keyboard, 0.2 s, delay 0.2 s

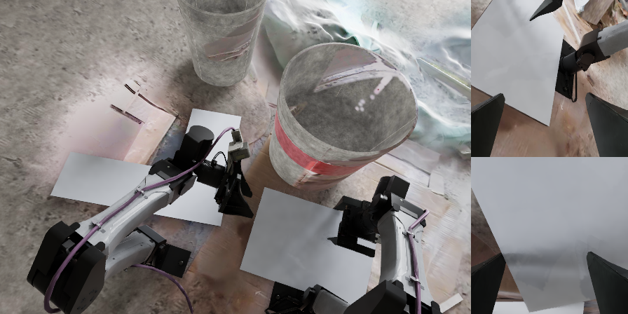R 329 778 144, 2 100 4, -31 4 -95, 87. L 67 668 178, 94 21 -28, -7 -67 -74, 87. Camera 844, 4 91 41, 100 -5 0

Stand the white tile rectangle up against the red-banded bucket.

R> a1 r14 s6 i5 l2
